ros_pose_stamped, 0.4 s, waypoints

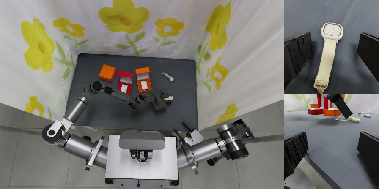R 135 -263 22, 75 64 -14, 65 -76 0, 72. L 340 -175 33, 21 -66 -73, -91 -41 11, 62. Camera -27 -3 1301, 30 1 -95, 3 -100 0
right_pose: {position: {x: 0.1353, y: -0.2626, z: 0.0223}, orientation: {x: -0.709, y: -0.259, z: -0.615, w: 0.227}}
right_gripper: {position: 0.0720}
left_pose: {position: {x: 0.3405, y: -0.1749, z: 0.0325}, orientation: {x: 0.790, y: -0.489, z: 0.280, w: 0.241}}
left_gripper: {position: 0.0616}

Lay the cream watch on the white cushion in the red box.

left_pose: {position: {x: 0.3489, y: -0.1882, z: 0.0316}, orientation: {x: 0.763, y: -0.534, z: 0.284, w: 0.231}}
left_gripper: {position: 0.0550}
